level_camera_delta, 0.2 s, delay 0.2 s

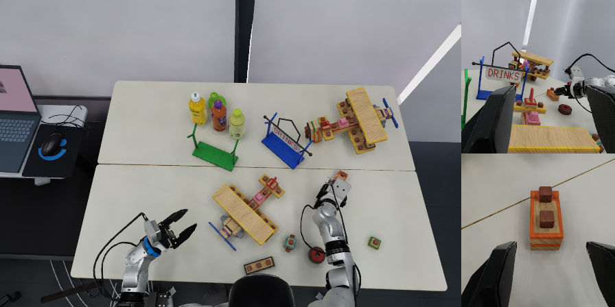R 347 993 355, 48 51 71, 83 0 -56, 53. L -126 818 208, 79 -20 58, 54 -21 -81, 49. Camera 1048, -1 90 44, 100 2 0

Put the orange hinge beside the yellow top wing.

R502503505501500500501 L500500500500500500501
